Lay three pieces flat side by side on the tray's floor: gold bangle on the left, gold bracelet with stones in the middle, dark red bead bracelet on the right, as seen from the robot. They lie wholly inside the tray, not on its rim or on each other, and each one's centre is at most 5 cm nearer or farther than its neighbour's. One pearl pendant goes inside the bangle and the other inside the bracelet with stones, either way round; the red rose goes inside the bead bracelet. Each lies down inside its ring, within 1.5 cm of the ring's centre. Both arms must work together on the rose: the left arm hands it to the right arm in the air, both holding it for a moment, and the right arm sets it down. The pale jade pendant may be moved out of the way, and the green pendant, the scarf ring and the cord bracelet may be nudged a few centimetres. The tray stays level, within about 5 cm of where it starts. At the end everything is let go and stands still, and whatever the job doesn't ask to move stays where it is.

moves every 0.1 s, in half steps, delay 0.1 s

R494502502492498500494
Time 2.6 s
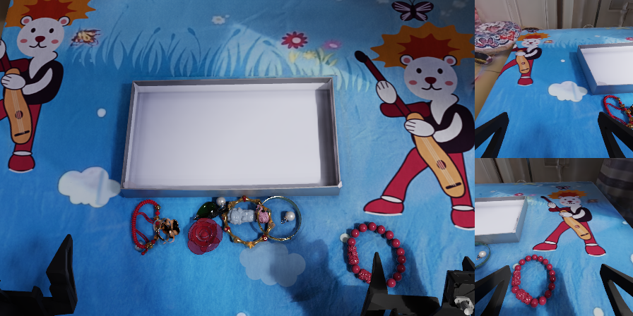C565 R546655285505537593600501494099e549651165 L429652293504536593600503495100e412651173

R486506503482496501494
R477496513476494501484
R471488518474492502488
R469482520476490501483
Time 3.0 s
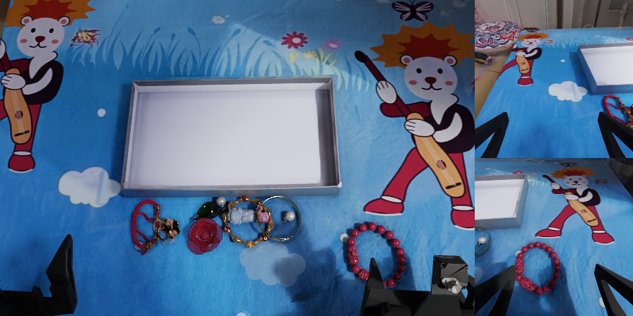C565 R542659286502555583600501497081e549651170 L429652293504536593600503495100e412651173

R469488518472490500489
R469490518472490500483
R469492520472490500489
R469502518470490498483
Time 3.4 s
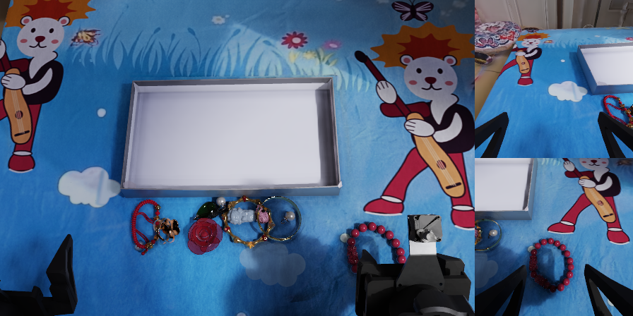C565 R537658288498573568600500503058e550650182 L429652293504536593600503495100e412651173

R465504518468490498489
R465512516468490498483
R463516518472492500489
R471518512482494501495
